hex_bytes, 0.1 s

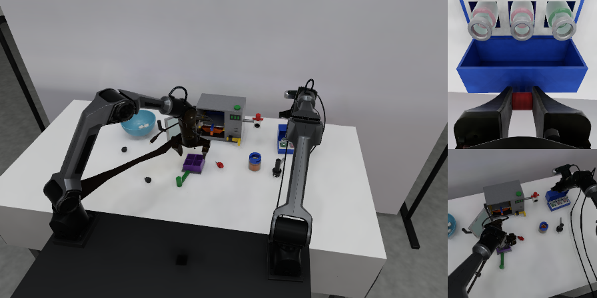R 287 784 1079, 3 87 48, -100 0 6, 20. L -119 818 928, 4 98 17, -98 1 18, 85. Camera 888, 0 65 76, 100 0 0

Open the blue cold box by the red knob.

7EA802816800800800D7E800800800800800800219
